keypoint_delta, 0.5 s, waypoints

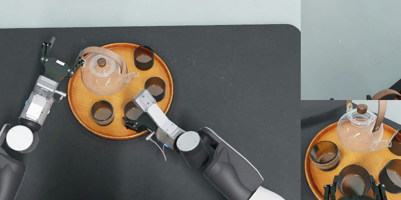R -44 1033 404, -57 57 59, 72 0 69, 64. L -220 855 513, 33 -3 94, 88 38 -29, 70. Camera 1083, 0 92 39, 100 0 0

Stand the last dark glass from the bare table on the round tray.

R500500501496501495505501504
